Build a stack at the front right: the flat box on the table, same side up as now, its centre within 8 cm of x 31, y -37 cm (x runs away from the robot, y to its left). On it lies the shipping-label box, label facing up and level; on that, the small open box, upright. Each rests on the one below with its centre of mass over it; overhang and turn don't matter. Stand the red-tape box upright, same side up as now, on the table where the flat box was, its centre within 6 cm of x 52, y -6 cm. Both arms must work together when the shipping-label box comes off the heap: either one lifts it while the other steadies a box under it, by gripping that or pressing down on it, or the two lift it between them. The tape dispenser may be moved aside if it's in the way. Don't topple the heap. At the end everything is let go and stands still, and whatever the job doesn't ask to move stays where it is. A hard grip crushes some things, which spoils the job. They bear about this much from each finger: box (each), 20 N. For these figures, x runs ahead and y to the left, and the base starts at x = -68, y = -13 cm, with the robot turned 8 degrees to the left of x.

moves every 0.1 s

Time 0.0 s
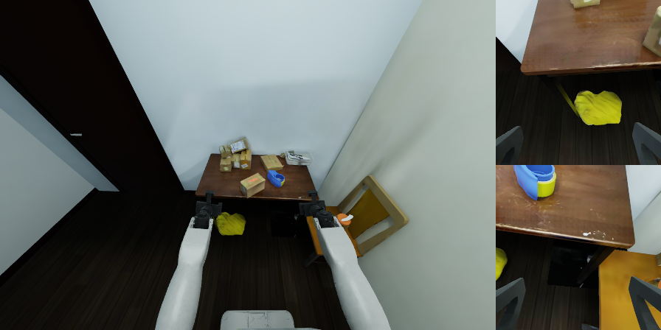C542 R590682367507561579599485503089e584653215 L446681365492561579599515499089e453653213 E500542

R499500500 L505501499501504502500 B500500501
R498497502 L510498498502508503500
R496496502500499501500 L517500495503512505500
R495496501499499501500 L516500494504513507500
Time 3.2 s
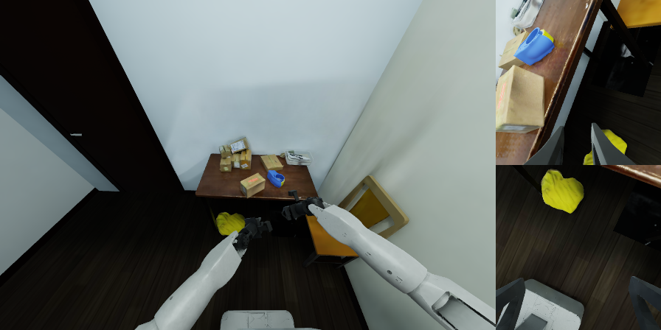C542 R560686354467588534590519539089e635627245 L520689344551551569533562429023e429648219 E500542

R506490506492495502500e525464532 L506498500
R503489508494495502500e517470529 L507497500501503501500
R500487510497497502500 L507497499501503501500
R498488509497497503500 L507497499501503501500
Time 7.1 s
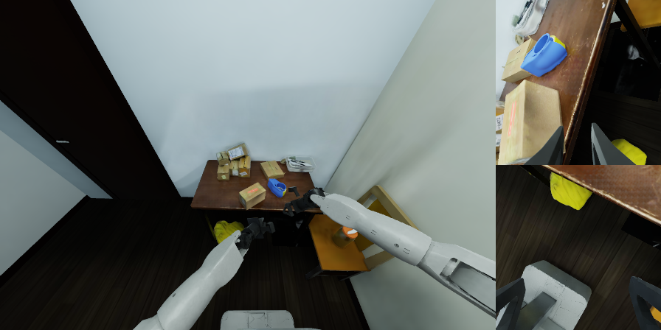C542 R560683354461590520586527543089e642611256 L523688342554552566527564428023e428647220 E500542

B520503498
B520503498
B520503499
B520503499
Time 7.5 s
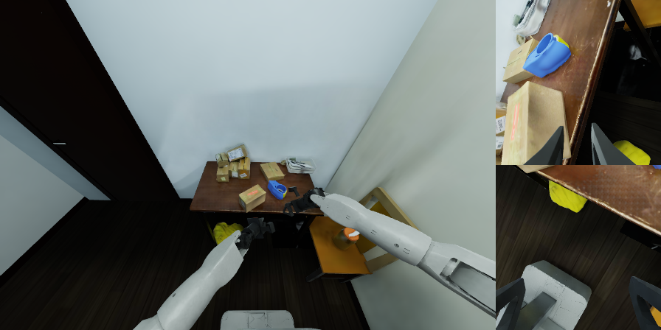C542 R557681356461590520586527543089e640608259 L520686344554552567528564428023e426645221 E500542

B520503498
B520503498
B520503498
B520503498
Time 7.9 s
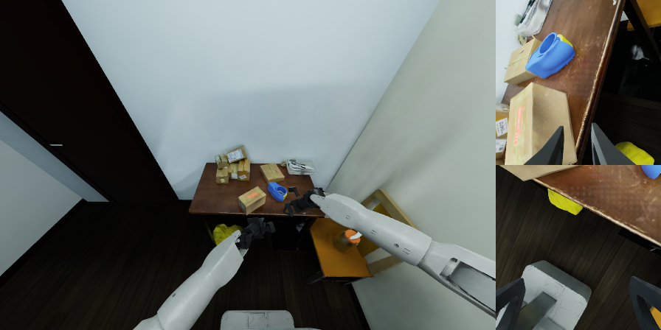C542 R562685353461590520586527543089e644613256 L525690341554552566527564428023e429649219 E500542

B520503498
B520503499
B520503499
B520503498
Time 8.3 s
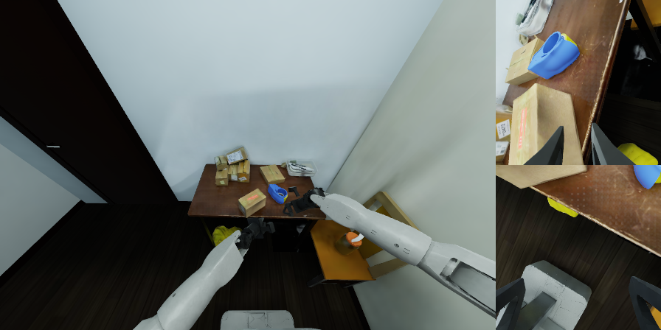C542 R559684355462590520586527543089e640612257 L521690343554552566527564428023e426649221 E500542

B520503498
B520503498
B520503498
B520503499
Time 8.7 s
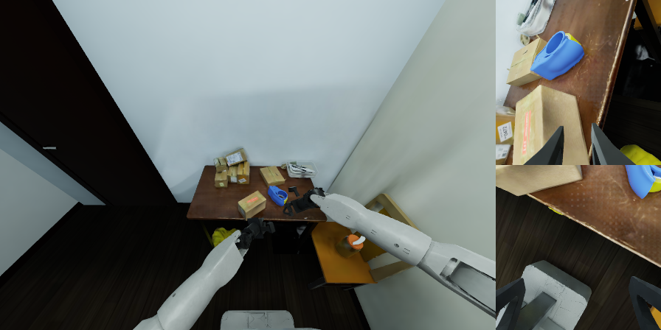C543 R559686348461590520586527543089e641614251 L521692336554552566527564428023e426651214 E500542

B519503499
B519503499
B519503498
B520503498
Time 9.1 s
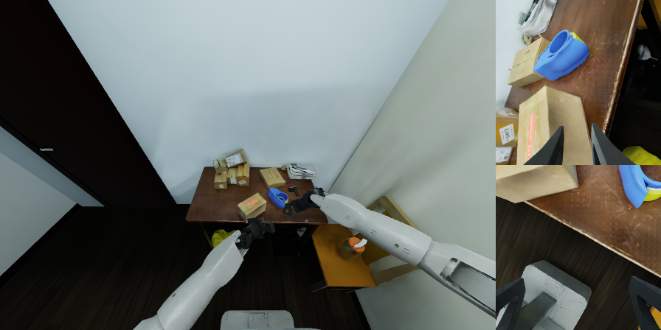C543 R558687355461590520586527543089e640615258 L521693343554552566527564428023e426652221 E500542

B520503498
B520503498
B520503498
B520503499
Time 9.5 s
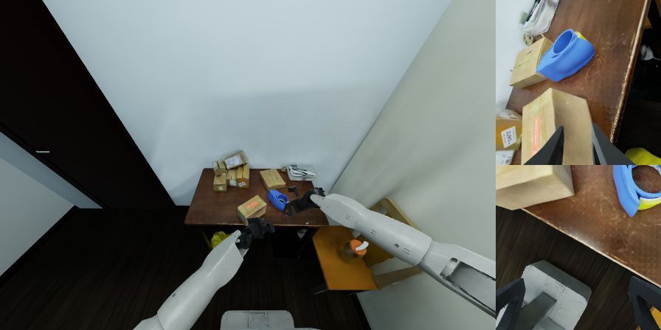C543 R554684354461590520586527543089e636612257 L517690342554552566527564428023e422648220 E500542

B520503499
B520503499
B520503498
B520503498
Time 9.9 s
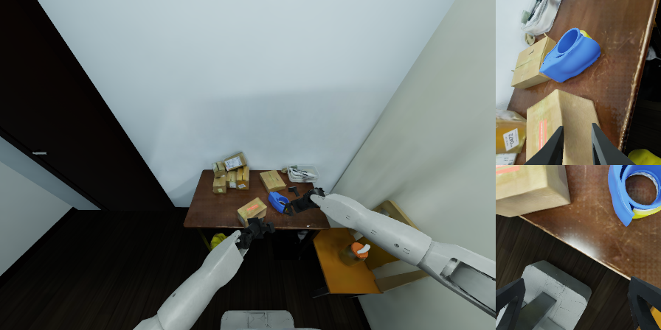C542 R559683354461590520586527543089e642611257 L522688342554552567528564428023e427647220 E500542

B520503498
B520503498
B520503498
B520503499
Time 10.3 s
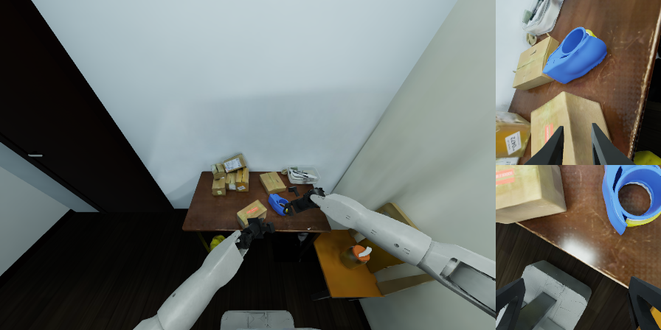C542 R558686355462590520586527543089e640614258 L521692343554552566527564428023e425651222 E500542

B520503499
B520503499
B520503498
B519503498
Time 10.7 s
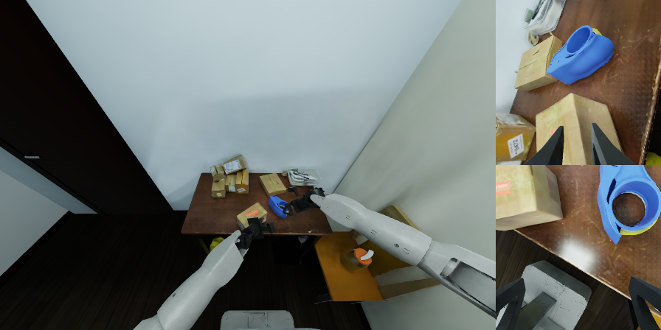C542 R559681355461590520586527543089e641609258 L521686343554552567528564428023e427645221 E500542

B519504498
B519504498
B520503498
B520503499
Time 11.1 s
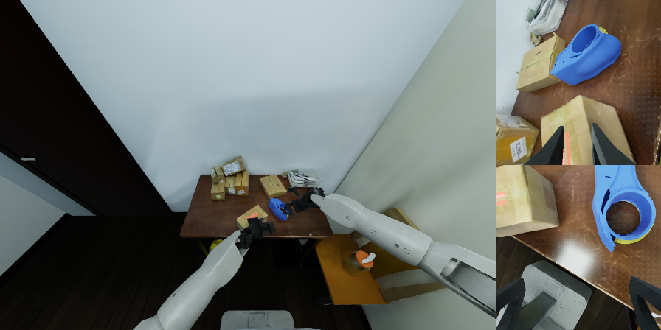C543 R563685355461590520586527543089e646613258 L526691343554552567528564428023e431650221 E500542

B520503499
B520503498
B520503498
B520503498
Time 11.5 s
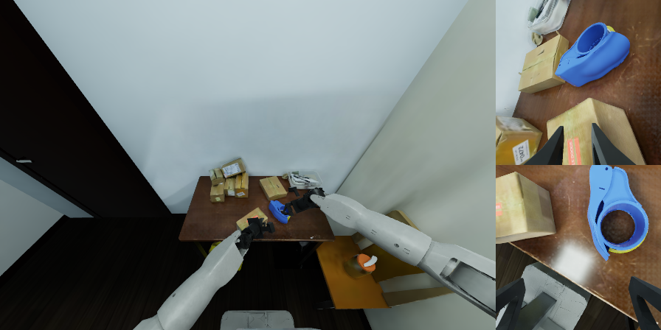C542 R559682356462590520587527542089e640610258 L522688345555552566527564428023e425647224 E500542

B520503498
B520503499
B520503499
B520503498
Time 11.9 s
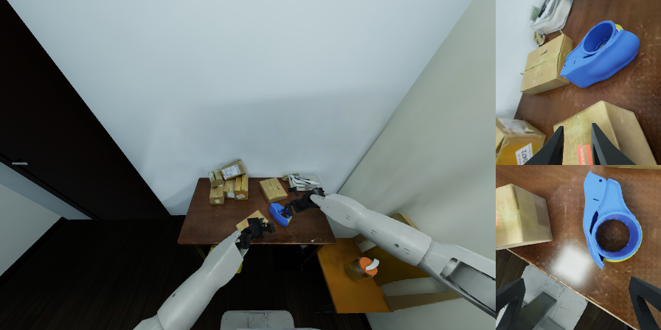C543 R559684354461590520586527543089e641612257 L522689342554552567528564428023e427648220 E500542

B520503498
B520503498
B520503499
B520503499
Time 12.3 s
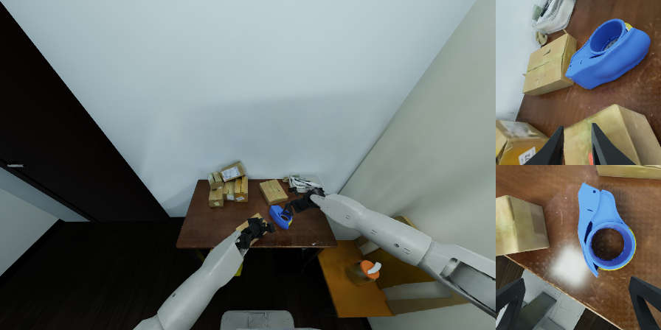C542 R554685356461590520586527543089e636613258 L517691344554552566527564428023e422649222 E500542

B520503498
B519503498
B519503498
B519503498
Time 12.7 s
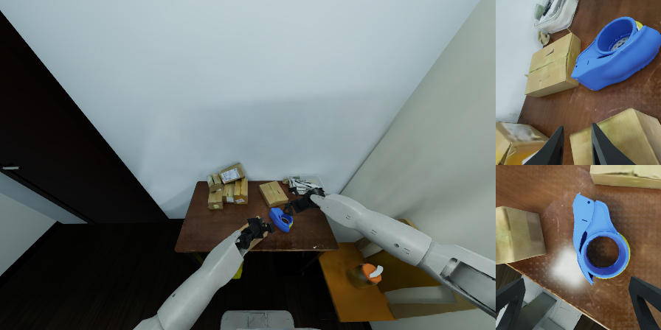C542 R561685355461590520586527543089e643613258 L524691342554552567528564428023e429649220 E500542

B520503499
B520503499
B520503498
B520503498
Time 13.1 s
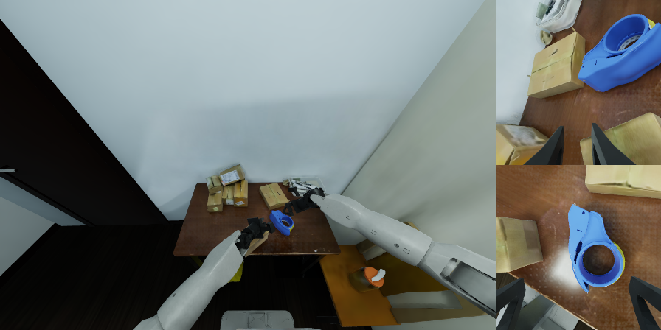C542 R560685354461590520586527543089e642613257 L523691342554552567528564428023e428649220 E500542

B520503498
B520503499
B520503499
B520503498
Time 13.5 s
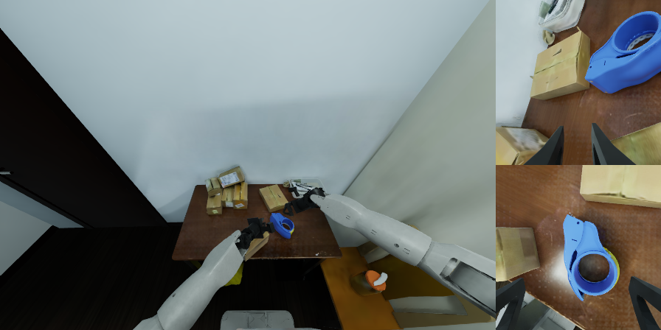C542 R559683355461590520586527543089e641611258 L522689343554552567528564428023e427648220 E500542

B520503498
B520503498
B520503498
B520503498
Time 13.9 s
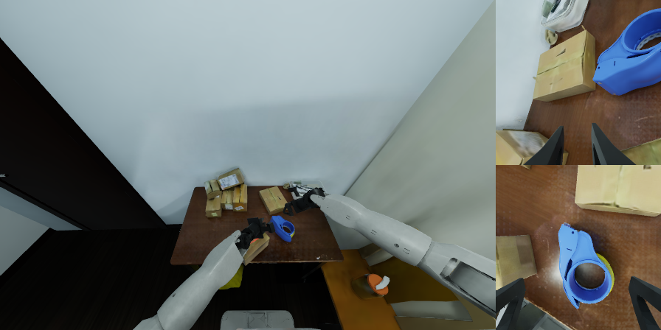C542 R562689354461590520586527543089e644617256 L525695342554552566527564428023e429653220 E500542

B519503499
B519503499
B519503499
B520503498
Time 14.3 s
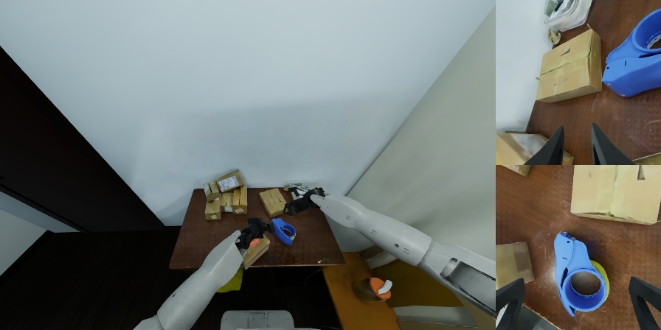C542 R561684359461590520586527543089e643612261 L523689347554552566527564428023e428648225 E500542

B520503498
B520503498
B520503498
B520503498
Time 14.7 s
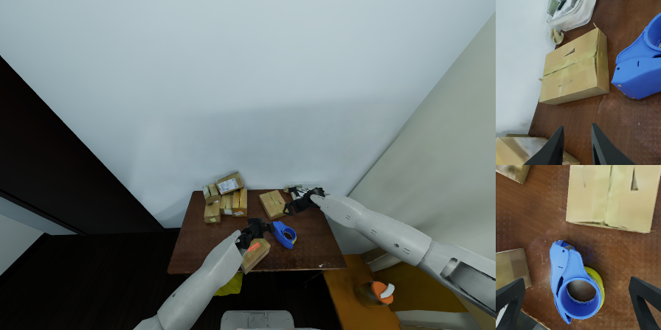C543 R560685356461590520586527544089e643613259 L523690343553552567528564428023e429649220 E500542

B520503498
B520503499
B520503499
B520503498
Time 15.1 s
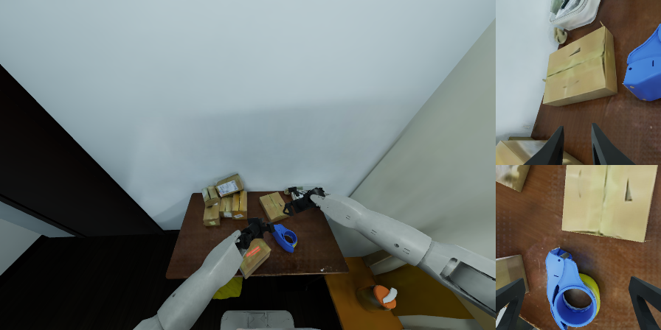C542 R560681352461590520586527543089e642609254 L523687340554552566527564428023e428646218 E500542

B520503498
B520503498
B520503499
B519503499
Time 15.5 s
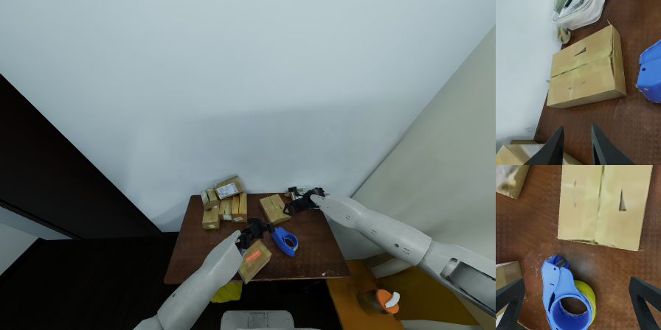C542 R560683355461590520586527543089e642611258 L523688343554552566527564428023e428647221 E500542

B519503498
B519503498
B520503498
B520503499
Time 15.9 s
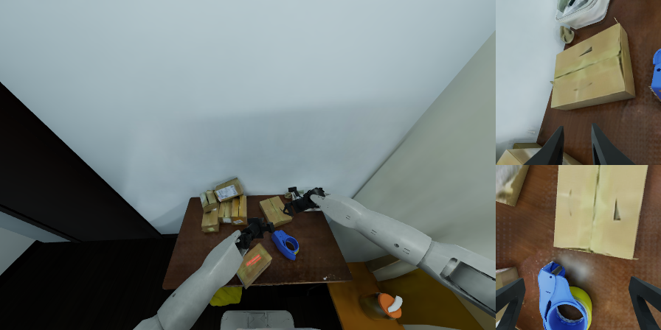C542 R558682354461590520586527543089e640610256 L520688341554552567528564428023e425647219 E500542

B520503499
B520502499
B520502498
B520502498
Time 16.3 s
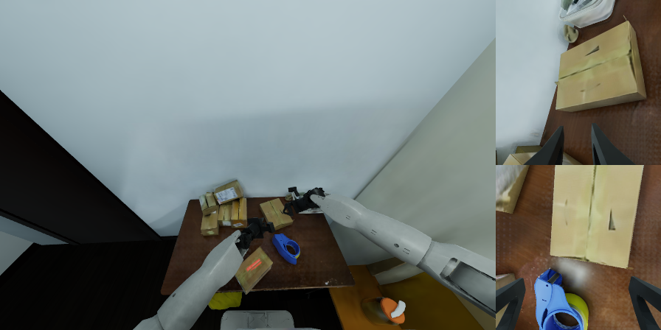C543 R560684360461590520586527543089e641612262 L522690348554552566527564428023e427649226 E500542

B520502498
B520502498
B520502498
B520502499
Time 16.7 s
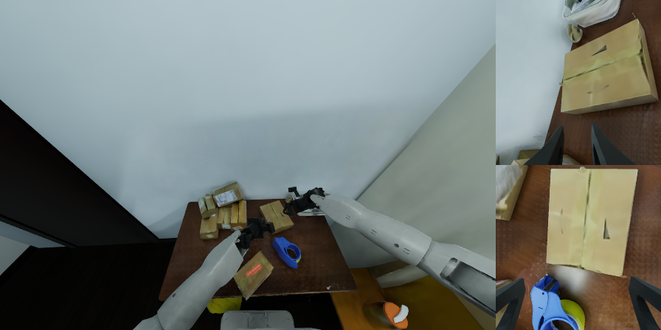C542 R559682353461590520586527543089e641610256 L522688341554552567528564428023e427647219 E500542

B520502499
B520502498
B520501498
B520501498
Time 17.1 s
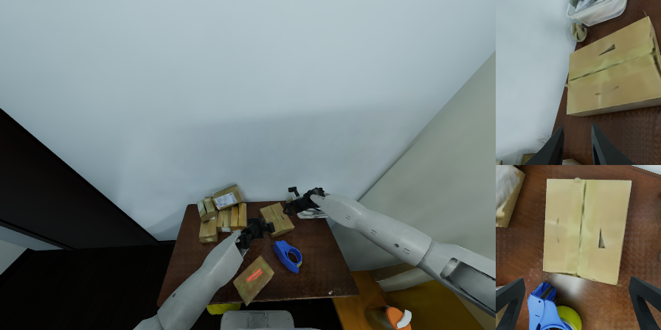C543 R558689350461590520586527543089e640617253 L521695338554552566527564428023e425653216 E500542

B520501498
B520501498
B520501499
B520501499
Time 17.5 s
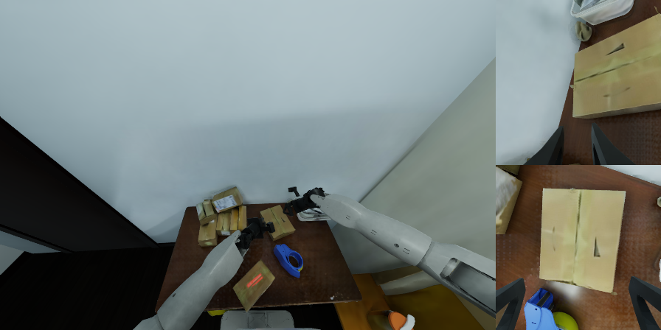C543 R561686353461590520586527544089e644614256 L524691341553552567528564428023e430650218 E500542

B515500499
B510500499
B505499499
hold
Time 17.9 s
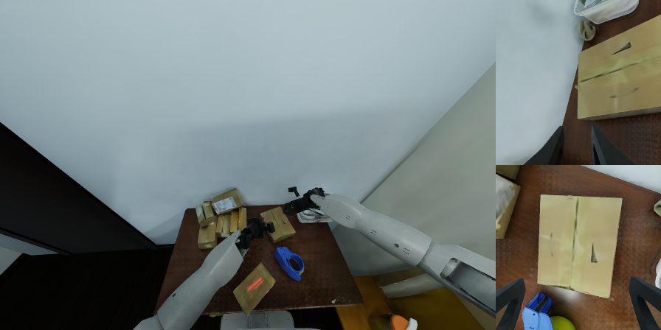C542 R558683355461590520586527543089e640611257 L521689343554552567528564428023e426648221 E500542

hold
hold
R498509502498500499500 L501508499499499502500
R498517505496500498500 L502516499499497503500
R496527507494499497500e486498522 L503526498498496504500
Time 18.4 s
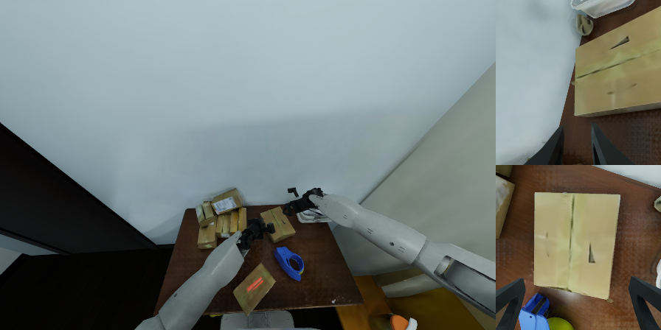C542 R558688355463591517587528542089e638612260 L521693343551554567527564428023e427648221 E500542

R492529508493499497500e483496527 L506530497498496504500
R493528515493500497500 L506533497498495505500
R494527520494500497500 L506535497498494505500
R494516513496500498500e485491527 L505523498498497503500
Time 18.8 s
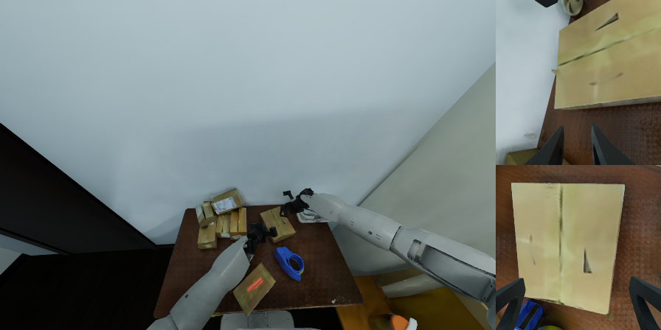C542 R557700358466594508587528539089e631612268 L522704342543558569527565429023e433650220 E500542

R493520509495499497500e483492526 L506523497498497503500
R494523512494500497500 L505528498498496504500
R499517517497501497500 L502525498498496504500
R492518509497499498500 L505524498498497503500
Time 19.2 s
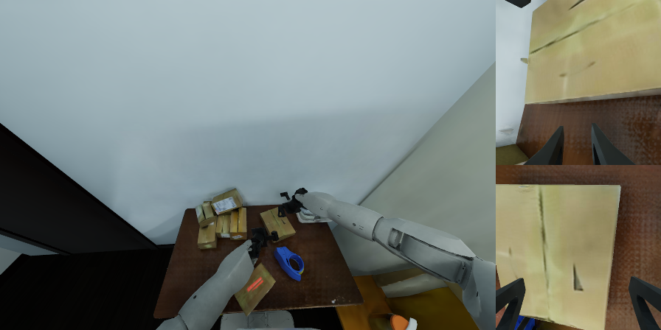C542 R555709362469595501589528537089e622611277 L523715340537562569527564428023e439651220 E500542

R491526503496499499500e477497521 L506524500500498502500
R496530503497500497500e478496520 L508527502
R493519506 L509525502499499501500
R491505509 L511514504
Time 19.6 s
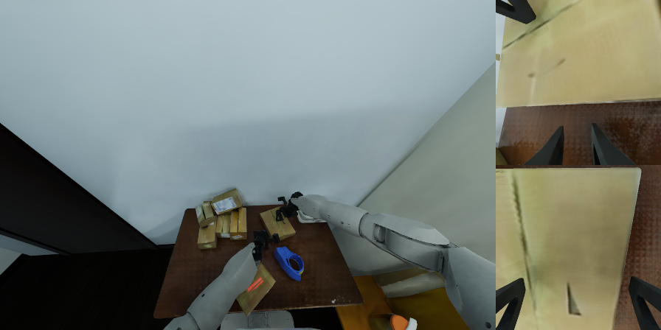C542 R554720361472596497589527536089e616611282 L525725340534564569527563428023e444652222 E500542

R490501503 L515503507
R488501497e497495506 L515498506
R485501495e497494507 L512497506
R484498495 L509498505
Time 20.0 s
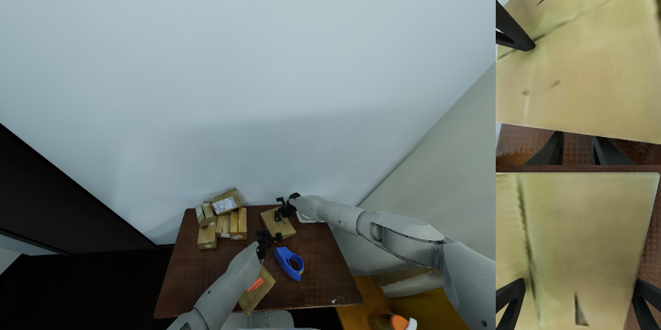C542 R552722360474597498590525536089e615610284 L529726342534564569528564428023e448653224 E500542

R480495498 L509498504
R483496496499499503500 L508497503
R484496495499499503500 L507496501
R485493495499499504500 L506493500
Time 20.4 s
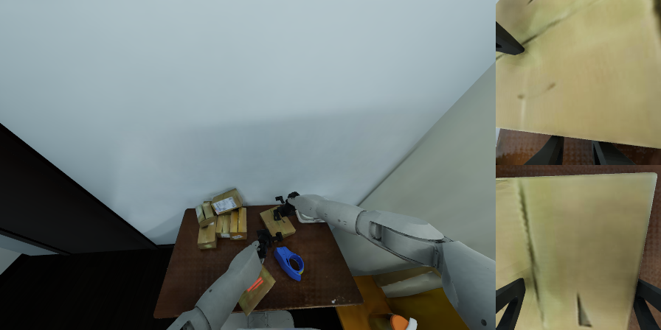C542 R552720362476597499590523536089e614610285 L529726343533564569528564428023e449653224 E500542

R486490495499499504500 L506489500
R487483495498499504500e507490504 L507480501
R488477496498500503500e510486505 L507473502
R488470496498499503500 L508466503
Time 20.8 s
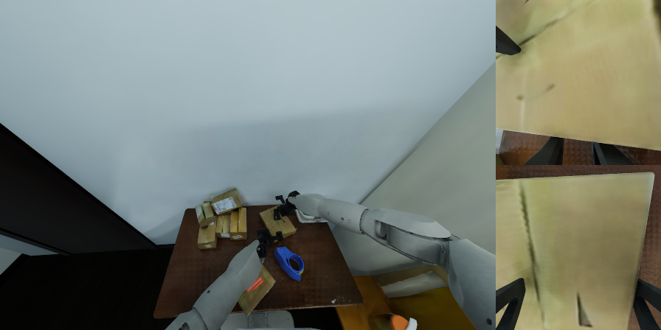C542 R551715361475597500590523536089e618607285 L529722342532566568527563427023e447652224 E500542

R487465497499499504500 L508461504503501498500
R488477495498499504500 L507472503502501498500
R489490494498499503500 L507485502
R490500490497499502500 L506495500
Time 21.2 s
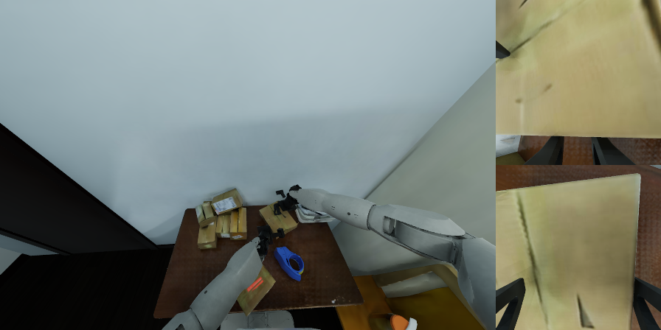C542 R550707364474597501590524536089e621603286 L530714343533565569528563428023e445652223 E500542

R490501490497499502500 L505496501
R489501490497499503500 L505495501
R489501491498499503500 L505495501
R489500492498499503500 L504496501
R490500493498499503500 L504496501
R490500493498499503500 L504496501
R490500493498499503500 L504496502
R491492492498503503500 L503487503501505499500
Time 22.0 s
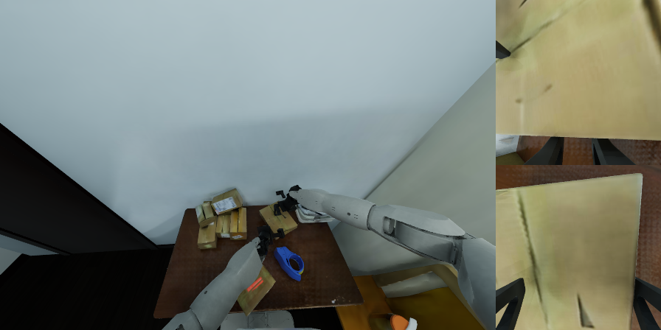C542 R550707363474597501590524536089e621603285 L530714342533565569528563427023e445652223 E500542

R492484492498506502500 L502479505501508499500
R496478490498510503500 L502472509502512499500
R500477489499513503500e522487492 L504469512503514499500
R508477484499516504500e529484487 L512467509502517499500
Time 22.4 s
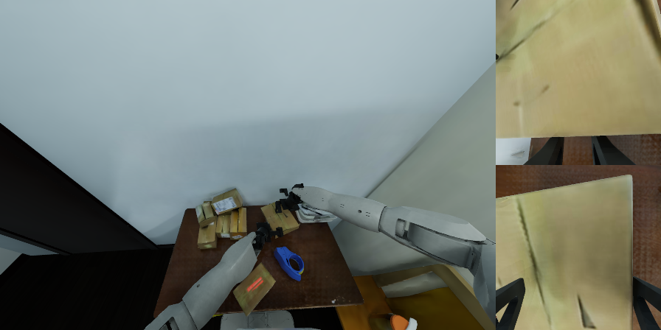C542 R553699361476597505595523520089e628601282 L530708343543566561514562423023e437650229 E500542

R514474482499516503500 L518465507502519499500
R518473483499516504500 L525465505503519498500
R520477482499516504500 L529468503503518497500
R513486483499511504500 L525477500501513498500
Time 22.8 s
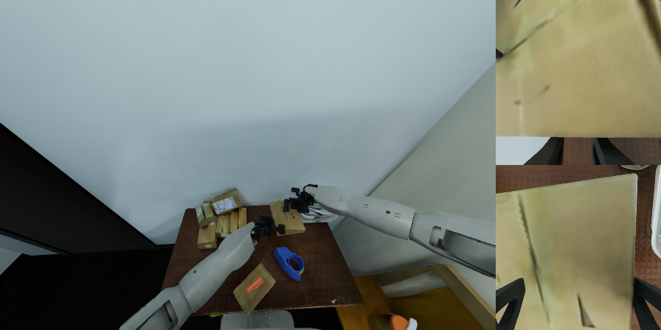C542 R563690356477597511597524498089e640596274 L536699345556565550496563422023e432647238 E500542

R514489481499510503500 L528481496500512498500
R517487481499512503500e522499472 L532481495501513498500
R515487483500510503500e519501473 L530482495501512497500
R517491482500511503500 L533483494500512497500
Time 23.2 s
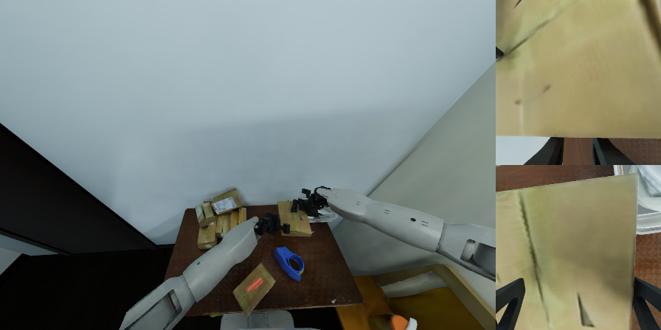C542 R571686352478596515596524485089e647594265 L543694344562565543486563424023e433645244 E500542

R520494477499512503500 L536485491500514498500
R516492481499510503500 L533487491500512498500
R518490484500510503500 L536485491500512497500
R520490484501511502500e516495472 L538487490500513497500
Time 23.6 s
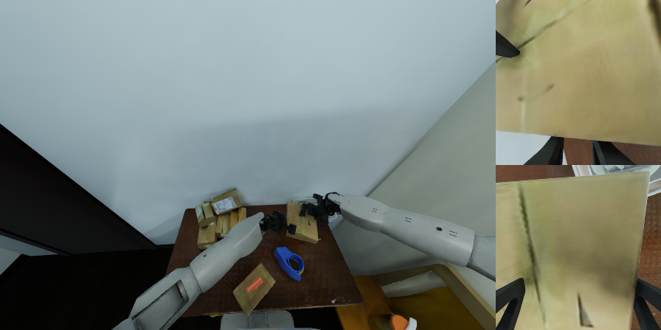C542 R583684343481597517592524469089e655590255 L553691342569565531473563428023e437644250 E500542

R516491485501510503500e514498473 L534491489499511497500
R518497480500510503500 L537492486499511497500
R521500476500511503500 L540494483499513497500
R518499481500509502500 L536495484499512498500
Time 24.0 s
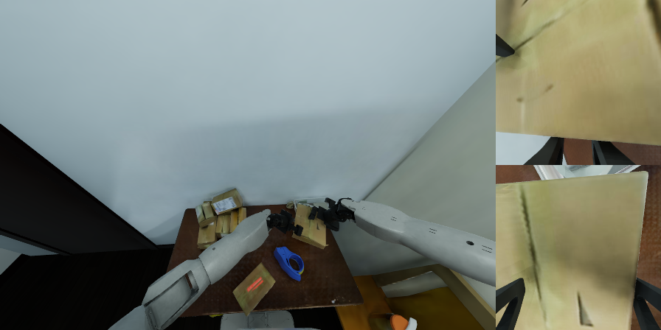C542 R593683336483597520587524456089e660589245 L564690339573565521463563432023e443643256 E500542

R519501481500511502500 L537496484499512498500
R519506476500512502500 L539499482499513498500
R517507477500511503500e507504466 L535500483499511498500
R519511473501513503500e508502465 L537502480499512497500
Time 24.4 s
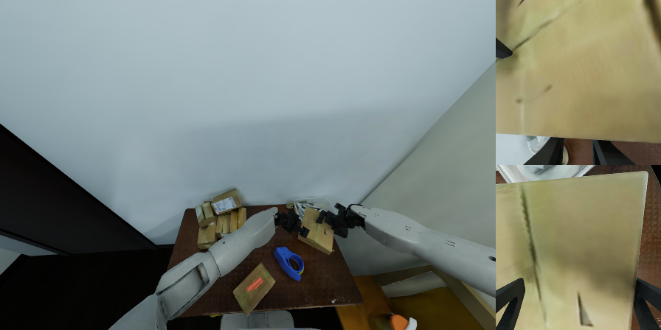C542 R601685330487597521581523446089e663590235 L572692337574566511453563438023e450641261 E500542

R521516470501514503500e507501463 L539507476498513496500
R518516472501513503500e506502466 L535507478498511497500
R515523472502513503500e504504469 L532511478498510497500
R512529472502514503500e502506472 L530517478499511496500
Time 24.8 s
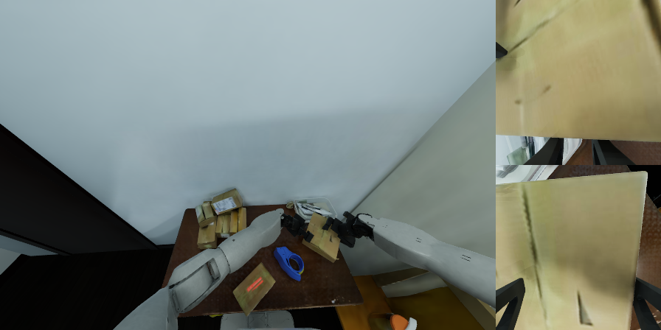C542 R608690323489597522574523437089e664591227 L580699333575566501446563444023e457640264 E500542

R509529475502512503500e500508476 L526517479499510497500
R503535478502510503500e495515480 L519521479498508498500
R498538484502508502500 L514524482498507497500
R493533489501505502500 L510523486499505497500
